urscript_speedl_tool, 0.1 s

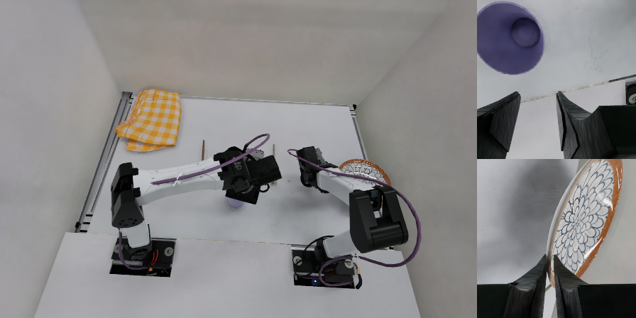R 390 835 415, 71 60 36, 60 -79 14, 6. L 30 740 327, 12 91 40, 96 -1 -28, 43. Camera 914, 2 85 53, 100 -2 0

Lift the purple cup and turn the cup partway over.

speedl(in_tool([0.000, 0.000, 0.000, 0.00, 0.00, 0.00]), a=5) # right
rq_move(255) # right
speedl(in_tool([0.029, 0.009, 0.010, 0.04, 0.00, -0.04]), a=5) # left
rq_move(138) # left
